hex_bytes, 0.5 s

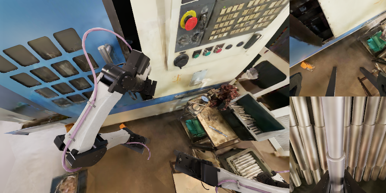R 561 864 -217, -8 100 -4, 38 0 -93, 13. L -73 418 259, 14 90 41, 95 0 -32, 90. Camera 894, -15 89 43, 99 17 0

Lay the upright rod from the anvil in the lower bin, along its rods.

7ED80880B8047F7818FFF800800800800800800000
